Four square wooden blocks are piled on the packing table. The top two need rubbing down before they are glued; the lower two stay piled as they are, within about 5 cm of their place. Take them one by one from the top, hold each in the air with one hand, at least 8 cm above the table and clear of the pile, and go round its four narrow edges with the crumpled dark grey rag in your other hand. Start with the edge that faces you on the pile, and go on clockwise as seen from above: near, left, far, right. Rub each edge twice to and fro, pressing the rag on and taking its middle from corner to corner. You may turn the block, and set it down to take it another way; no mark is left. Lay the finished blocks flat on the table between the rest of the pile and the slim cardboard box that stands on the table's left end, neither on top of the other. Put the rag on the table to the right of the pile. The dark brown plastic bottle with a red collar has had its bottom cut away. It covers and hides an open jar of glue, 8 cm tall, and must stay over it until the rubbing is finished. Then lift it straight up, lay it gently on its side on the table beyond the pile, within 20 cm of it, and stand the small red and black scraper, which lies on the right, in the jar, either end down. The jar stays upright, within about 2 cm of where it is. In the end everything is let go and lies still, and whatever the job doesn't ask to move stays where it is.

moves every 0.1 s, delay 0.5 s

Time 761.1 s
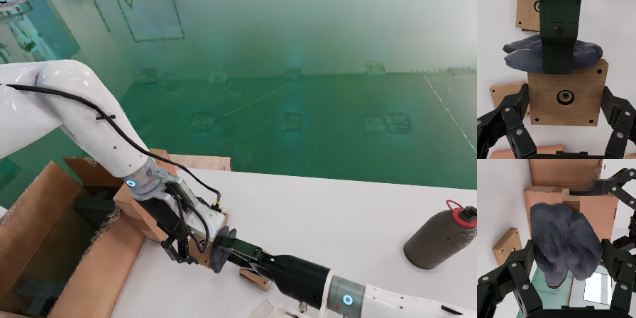C549 R471642303413523544479403510073e578592215 L462645304519598491456501410079e411531275

R485499475 L501501497
R482499468 L501500498
R478499459499498501490
R485499473 L502500499
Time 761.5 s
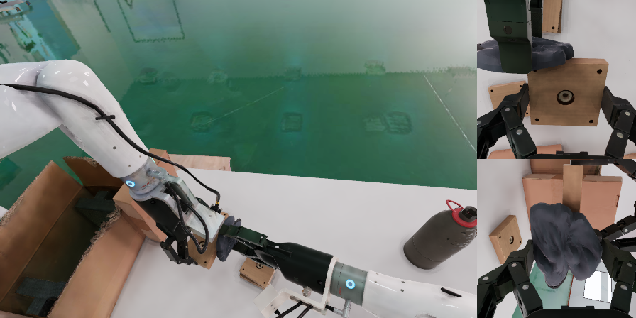C549 R473641308414523545479403509073e577591218 L461645303519598491456500410079e411531275

R485499473 L502500499
R482499468
R484500472 Le500494500
R498499500 Le500494500
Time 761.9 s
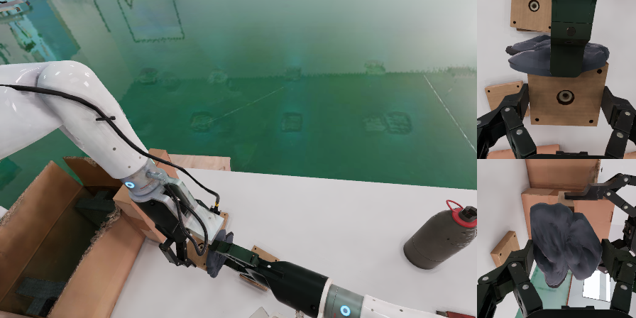C549 R469641299414522546480402509073e580594209 L461645302518598490455499410079e411531275

R510499522 L503499501
R508498519
R510498523 L499501494
R512497529 L499501493
